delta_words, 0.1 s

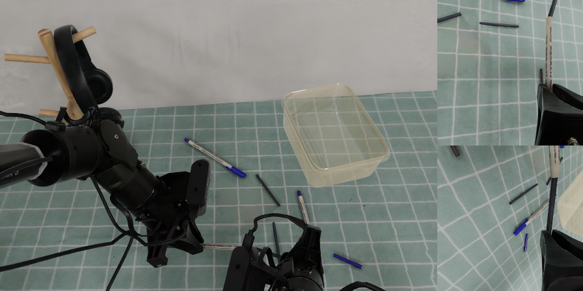R 95 532 176, 17 80 57, 26 -60 76, 4. L -56 537 212, 48 85 -22, -7 -21 -97, 8. Camera 641, -3 80 60, 100 4 0

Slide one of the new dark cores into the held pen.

R away 8 ccw 6 close 4 L away 1 tipaway 0 close 8
